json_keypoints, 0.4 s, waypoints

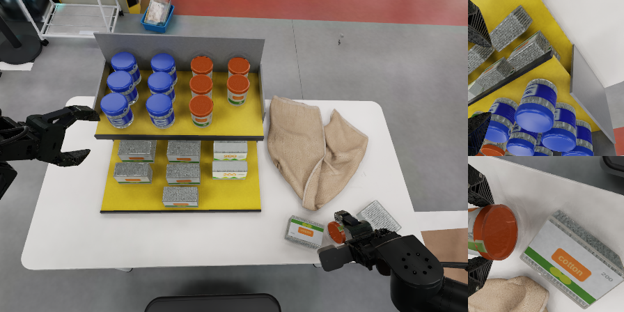R 316 -382 32, 37 -9 -93, 89 33 32, 59. L 514 293 237, 49 -43 -76, 66 -39 64, 83. Camera 149 -2 866, 44 -6 -89, -2 -100 6
{"right": {"points": [272.6, -371.7, 142.8, 281.1, -395.3, 18.9, 351.7, -369.2, 44.2]}, "left": {"points": [455.3, 344.5, 329.0, 547.7, 273.4, 270.2, 479.5, 313.4, 204.5]}}

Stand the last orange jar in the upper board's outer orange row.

{"right": {"points": [319.0, -357.1, 210.3, 340.2, -360.6, 90.6, 375.8, -350.7, 103.0]}, "left": {"points": [455.1, 344.8, 329.1, 547.3, 273.6, 270.4, 479.4, 313.6, 204.7]}}
